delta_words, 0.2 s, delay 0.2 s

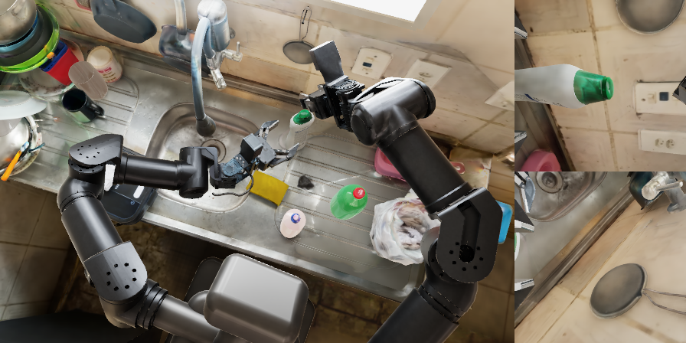R 131 870 430, -26 81 53, 89 -1 46, 42. L 78 1027 388, 76 17 63, 63 0 -77, 79. Camera 1201, -1 96 26, 100 1 0

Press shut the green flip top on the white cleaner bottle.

done
